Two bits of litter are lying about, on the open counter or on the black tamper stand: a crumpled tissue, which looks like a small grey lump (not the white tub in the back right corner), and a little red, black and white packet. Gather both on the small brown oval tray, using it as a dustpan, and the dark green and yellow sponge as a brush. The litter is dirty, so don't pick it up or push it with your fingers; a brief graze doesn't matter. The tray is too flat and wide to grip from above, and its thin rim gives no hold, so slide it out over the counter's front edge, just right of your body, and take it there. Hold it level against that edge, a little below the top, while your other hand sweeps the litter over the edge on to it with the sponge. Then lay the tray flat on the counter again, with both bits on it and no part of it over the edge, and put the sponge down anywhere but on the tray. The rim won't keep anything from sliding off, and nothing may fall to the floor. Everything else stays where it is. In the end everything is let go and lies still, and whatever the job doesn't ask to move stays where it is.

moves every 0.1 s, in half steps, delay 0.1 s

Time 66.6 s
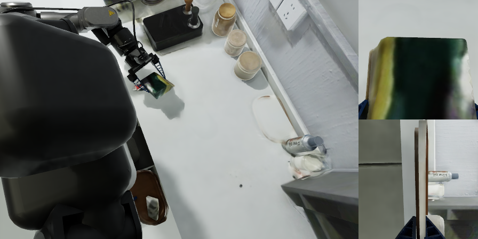C576 R457708224584505553505400502006e422646189 L472691334561545435428497431085e375633358

L401504563519496515490e453432483
L408498552518500515490e462434487
L418494544516502514490e470440489
L428492537514502513490e476446489
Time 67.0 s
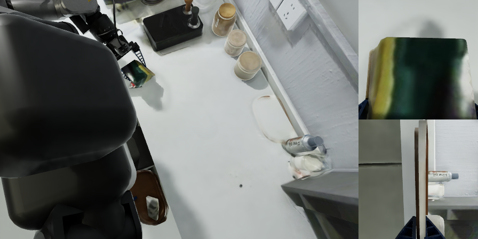C576 R457708224584505553505400502006e422646189 L452692347556560443429500430085e365620355

L438490531513502510490e482450492
L448490522511504509490e486458492
L459492517507504508490e491468496
L473494512506502507490e495476498
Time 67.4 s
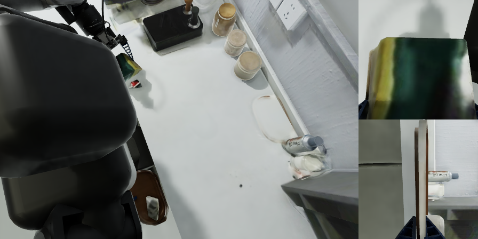C576 R457708224584505553505400502006e422646189 L440690353550569447427501432085e362611353

L484496506e496486498
L493498501e498496499
hold
hold
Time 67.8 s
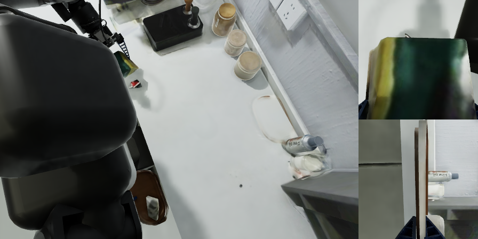C576 R457708224584505553505400502006e422646189 L437689354548571448426500432085e361608352

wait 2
L494510504500496500490
L489520506500492500490
L487526505500490500490
L487524505500490500490
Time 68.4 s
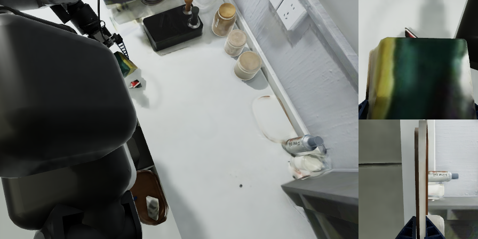C576 R457708224584505553505400502006e422646189 L435691355550571450429500430084e361609351

L487526505500492500490
L488528503500492500490
L489528504500492500490
L491524505500492500490
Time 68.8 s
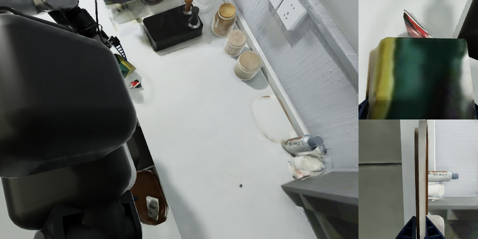C576 R457708224584505553505400502006e422646189 L432697355552571453433500426084e360611348

L499526502
L503528499
L506528496
L507526494
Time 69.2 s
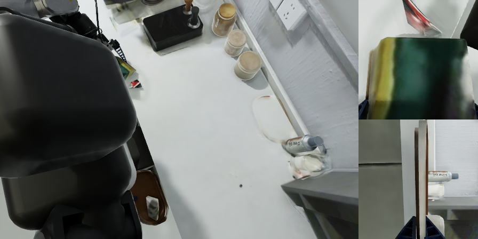C576 R457708224584505553505400502006e422646189 L432702355554571454435500424084e360614347

L514516489
L521506483
L524502480
L523502480
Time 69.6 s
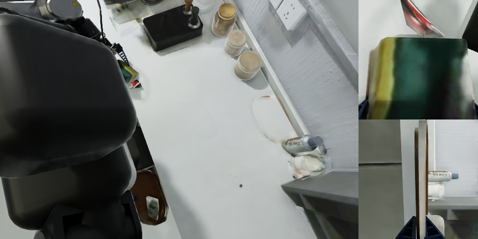C576 R457708224584505553505400502006e422646189 L434705353554571454435500424084e360616347

L523500480
L523500480501502498490
L523500480
L522500481500504500490
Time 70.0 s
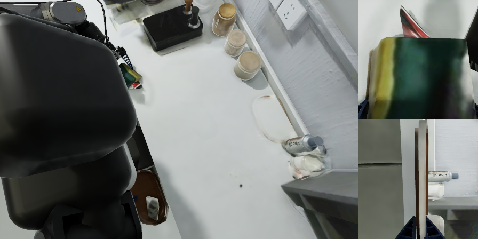C576 R457708224584505553505400502006e422646189 L439705349554571454435500424084e361617347

L522500481
L524500480500504500490
L525500479
L524500482501504498490
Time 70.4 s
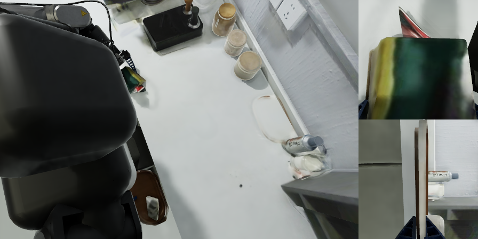C576 R457708224584505553505400502006e422646189 L443705345552571453433499426084e361617349

L522500481501506498490
L523500480
L524500480500504500490
L523500480
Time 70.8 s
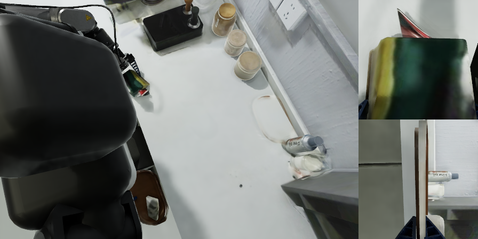C576 R457708224584505553505400502006e422646189 L447705341551571451431500427084e363619351

L523500480501506498490
L523500480501506498490
L524498480501504498490
L523498480500504500490
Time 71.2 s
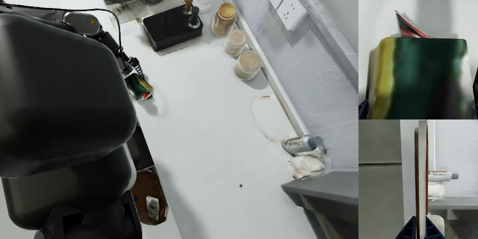C576 R457708224584505553505400502006e422646189 L451705337550571450429500429084e365620354

L523500480500506500490
L523500480501506498490
L523498478499506497490
L523498480
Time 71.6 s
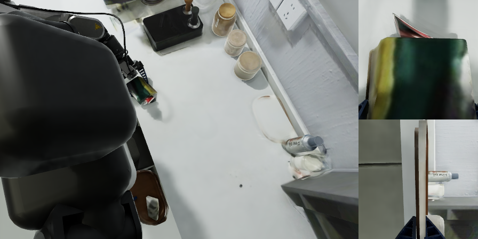C576 R457708224584505553505400502006e422646189 L455705333548571448427500432084e367622356

L523500480500506500490
L521500479500508500490
L522498477501508498490
L519498478
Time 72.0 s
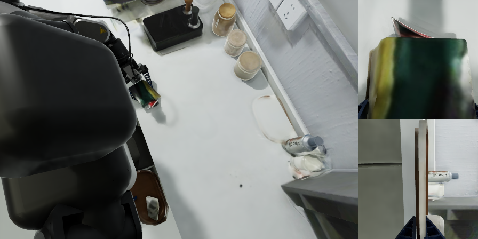C576 R457708224584505553505400502006e422646189 L460705329546571446424500435084e370625359

L521498479501506498490
L522500477501508498490
L522498477500508500490
L520498476500506500490
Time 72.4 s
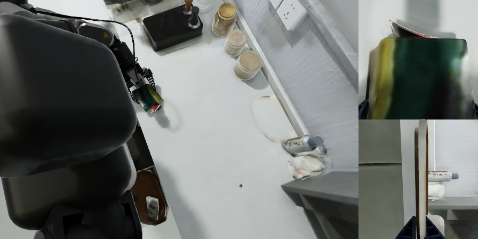C576 R457708224584505553505400502006e422646189 L463705324544571445421500438084e374628361

L522498477501508498490
L520500476498508499490
L520498476498508499490
L519500478500508500490
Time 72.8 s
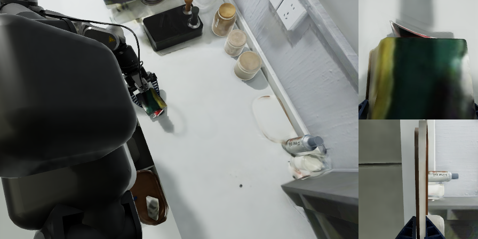C576 R457708224584505553505400502006e422646189 L467705320541571442418500442084e378632363

L520500476501508498490
L520498476501508498490
L520498476500508500490
L520498476500510500490
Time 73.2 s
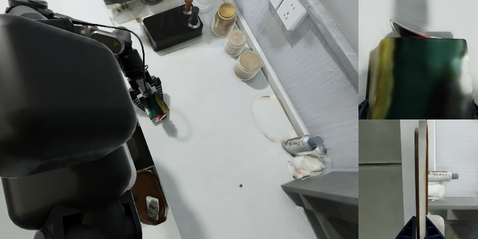C576 R457708224584505553505400502006e422646189 L471705315538571440416500447084e383637364

L518498475500510500490
L520500476501510498490
L520500476499510497490
L517500477498508499490
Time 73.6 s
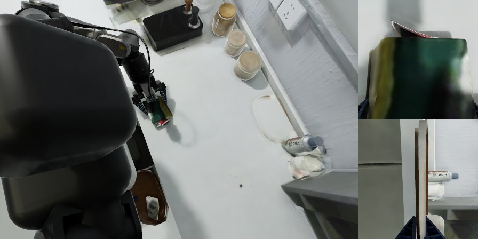C576 R457708224584505554505400502006e422646189 L474705310534571438412500453084e389641365

L517500477500510500490
L518500475500512500490
L519498473500512500490
L516498474500510500490
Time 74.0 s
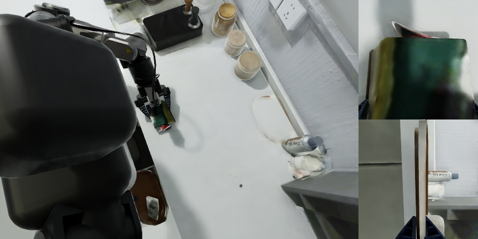C576 R457708224584505554505400502006e422646189 L477705306529571435409500459084e396645365

L515500476501512498490
L514500478501512498490
L514500478500510500490
L514500480500510500490
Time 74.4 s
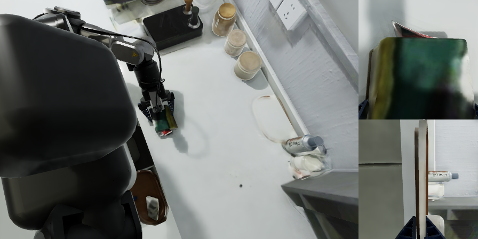C576 R457708224584505554505400502006e422646189 L480705301524571433406500467084e402648365

L512500483500508500490
L509500484500508500490
L507500484500508500490
L508500486501508498490
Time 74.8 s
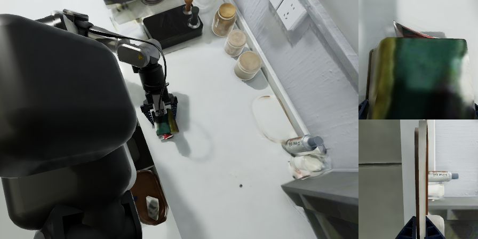C576 R457708224584505554505400502006e422646189 L482705297519571432404500472084e408651365

L508500488501508498490
L506500487500506500490
L505500489500506500490e522496510
L504500491e521492512
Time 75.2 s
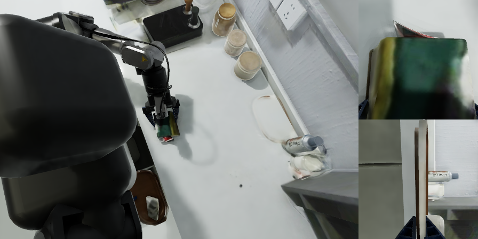C576 R457708224584505554505400502006e422646189 L483705295516571431403500477084e412652364

L505500494500504500490
L506500492
L506500492500504500490
L502500495
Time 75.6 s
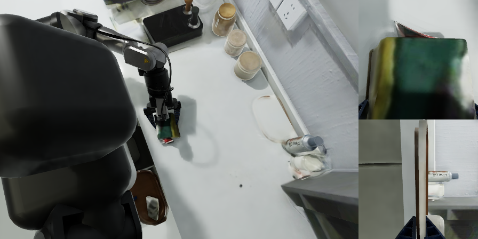C576 R457708224584505554505400502006e422646189 L484705293514571431402500480084e415651366

L502500495500504500490
L502500492
L503500493500504500490e514494508
L503500493e516492509
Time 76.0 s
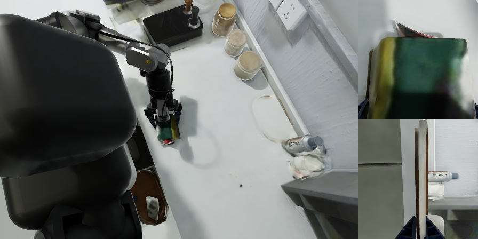C576 R457708224584505554505400502006e422646189 L484705292513570430402500482084e417652365

L504500495501504498490
L502500495
L503500493500504500490
L504500491
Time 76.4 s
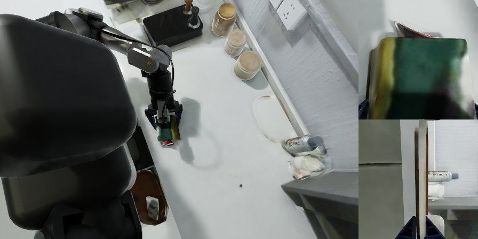C576 R457708224584505554505400502006e422646189 L485705291511571430401500484084e419651366

L502500495
hold
Le507494508
Le507494508
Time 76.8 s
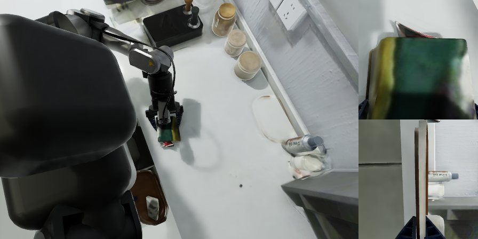C576 R457708224584505554505400502006e422646189 L485705290510570430401500485084e420651366

hold
hold
hold
L505498489500506500490
L508498477500510500490
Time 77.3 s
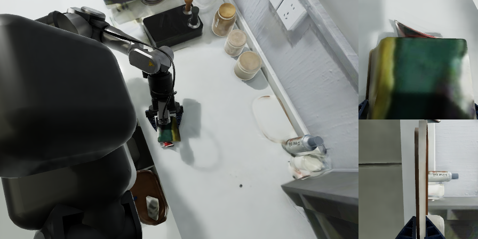C576 R457708224584505554505400502006e422646189 L485705290510571430401500486084e422651367

L507498470500512500490
L506500472500512500490
L506500472501512498490
L506500472501512498490
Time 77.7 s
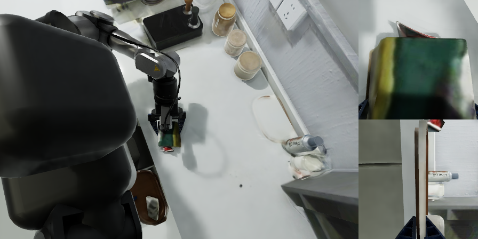C576 R457708224584505554505400502006e422646189 L487705284504571429400500494084e428652365

L504500471500514500490e541494497
L506500472500514500490e545492498
L505500474501514498490
L504498471500514500490
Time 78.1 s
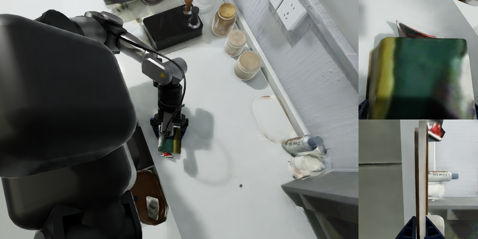C576 R457708224584505554505400502006e422646189 L488705279498571429400500503084e436652363

L503498470500516500490
L503500470500516500490
L502500472500516500490e545488492
L502500472500516500490e546484495
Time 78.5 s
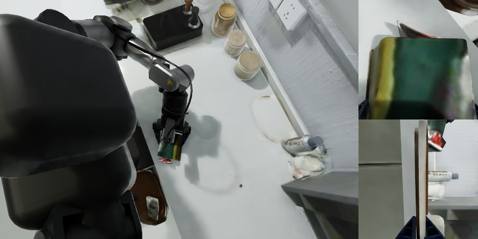C576 R457708224584505554505400502006e422646189 L488705273490571430401500514084e444652359

L504500473501516498490
L503498470500516500490
L500500471500518500490
L500500471500518500490e546484481
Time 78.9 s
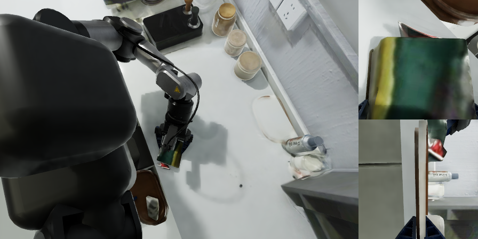C576 R457708224584505554505400502006e422646189 L489705267482571432403500525084e453650356

L497500472500518500490e548480482
L499500473501520498490
L498498471500520500490
L497498472500518500490
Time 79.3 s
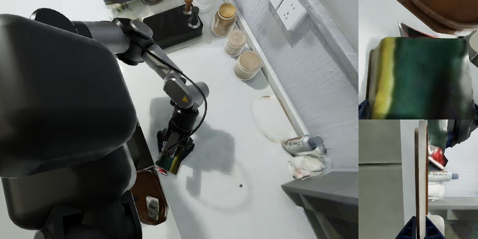C576 R457708224584505554505400502006e422646189 L489705262473571434408500538084e461648351

L492500474500510500490e529482485
L486500474e522482495
L487502481
L488500479
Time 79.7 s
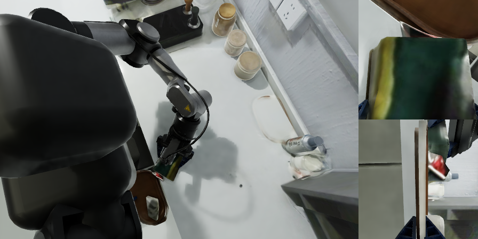C576 R457708224584505554505400502006e422646189 L487705256469571436410500543084e466646348

L488500479
L488498479
L488498479e510494493
L486500478e510494493
